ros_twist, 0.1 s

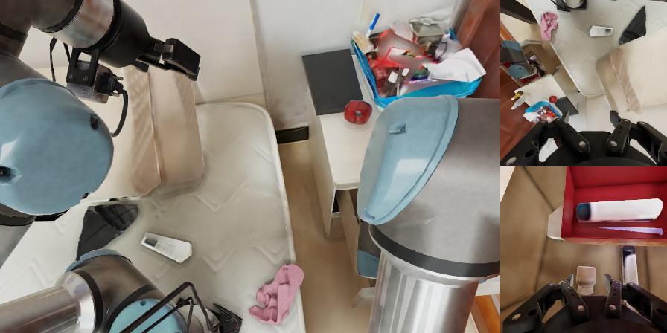R 442 -93 -142, 21 -15 -97, -86 -51 -11, 68. L 374 316 414, 47 1 -88, 0 100 1, 87. Camera 66 5 752, 43 31 -85, 35 -92 -16

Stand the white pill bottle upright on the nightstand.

right_twist: {linear: {x: 0.001, y: 0.006, z: -0.011}, angular: {x: 0.01, y: -0.01, z: -0.05}}
right_gripper: {position: 0.068}
left_twist: {linear: {x: 0.000, y: 0.000, z: 0.000}, angular: {x: 0.00, y: 0.00, z: 0.00}}
left_gripper: {position: 0.087}
